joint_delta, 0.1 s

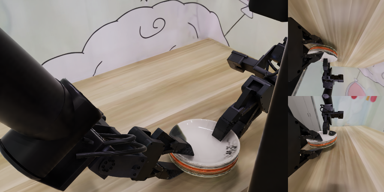R joints 3 -44 78 -81 -83 4 20, 1 -41 39, 0 82 -58, -1 -58 -82, 35. L joints 12 48 -63 -82 77 11 -23, 1 78 39, 0 -81 -58, 1 -58 81, 35. Camera -360 439 534, 67 -49 -55, -59 -81 0

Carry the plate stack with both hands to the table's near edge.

R501514503526505495514487 L497485496523491496490487
